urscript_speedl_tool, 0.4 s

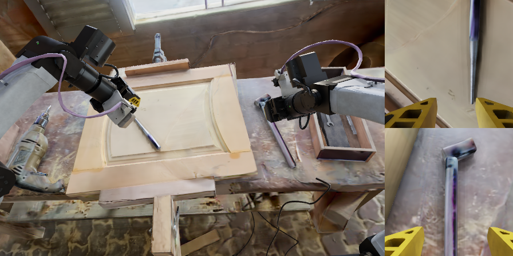R 205 558 471, -13 82 56, 98 0 22, 56. L -224 469 440, 35 92 18, -75 39 -54, 34. Camera 666, -9 79 60, 99 11 0

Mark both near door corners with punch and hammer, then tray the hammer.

speedl(in_tool([-0.001, -0.002, 0.000, 0.00, 0.00, 0.00]), a=5) # right
rq_move(105) # right
speedl(in_tool([0.001, 0.001, 0.003, 0.01, 0.00, -0.01]), a=5) # left
rq_move(165) # left
